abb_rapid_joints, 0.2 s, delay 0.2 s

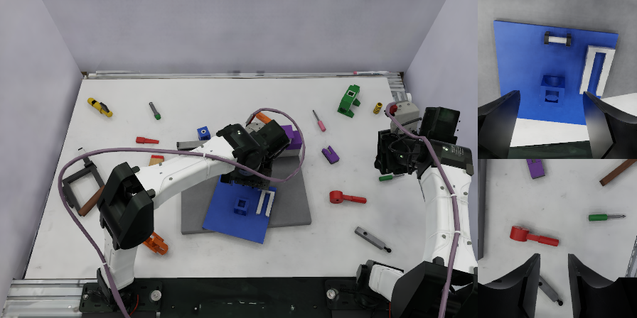R joints -16 67 64 -51 -18 -22, 278 -349 200, 63 13 -77, 19 -98 -1, 30. L joints -55 112 99 -62 -17 -41, 263 -8 128, 39 -3 -92, -18 -98 -5, 68. Camera -168 9 954, 52 0 -86, -1 -100 0
T_ROB_R: MoveAbsJ [-16.2,67.0,64.2,-51.2,-17.8,-22.0], vmax, fine, tool0;
T_ROB_R: g_MoveTo 29.8;
T_ROB_L: MoveAbsJ [-54.8,112.0,98.7,-61.8,-17.3,-40.7], vmax, fine, tool0;
T_ROB_L: g_MoveTo 68.1;

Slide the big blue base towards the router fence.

T_ROB_R: g_MoveTo 30.3;
T_ROB_L: MoveAbsJ [-55.0,108.6,94.4,-63.4,-9.7,-37.6], vmax, fine, tool0;
T_ROB_L: g_MoveTo 68.4;
